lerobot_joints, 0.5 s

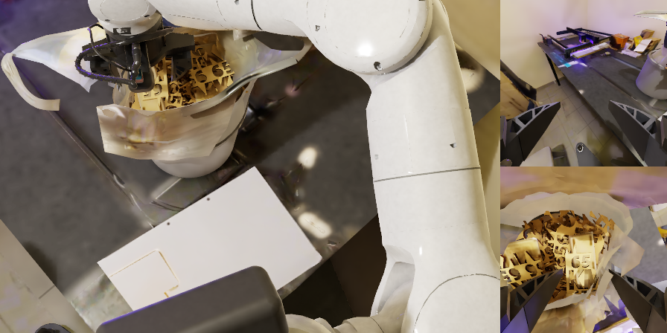R joints 16 -77 -36 -69 16 -30 65, 499 -48 222, 0 1 -100, 21 98 1, 74. L joints 116 -83 -126 -135 10 49 -55, 361 315 213, 80 -19 -57, -24 -97 -2, 90. Camera 0 -6 1106, 33 -14 -93, -35 -94 2
{"right_j1.pos": 16.4, "right_j2.pos": -77.1, "right_j3.pos": -35.5, "right_j4.pos": -68.6, "right_j5.pos": 15.6, "right_j6.pos": -30.2, "right_j7.pos": 65.3, "right_grip.pos": 83, "left_j1.pos": 115.7, "left_j2.pos": -83.4, "left_j3.pos": -125.7, "left_j4.pos": -134.9, "left_j5.pos": 9.8, "left_j6.pos": 49.2, "left_j7.pos": -55.3, "left_grip.pos": 100}

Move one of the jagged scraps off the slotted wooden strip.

{"right_j1.pos": 16.0, "right_j2.pos": -77.6, "right_j3.pos": -35.7, "right_j4.pos": -67.9, "right_j5.pos": 15.4, "right_j6.pos": -30.2, "right_j7.pos": 65.6, "right_grip.pos": 51, "left_j1.pos": 115.7, "left_j2.pos": -83.4, "left_j3.pos": -125.7, "left_j4.pos": -134.9, "left_j5.pos": 9.8, "left_j6.pos": 49.2, "left_j7.pos": -55.3, "left_grip.pos": 100}
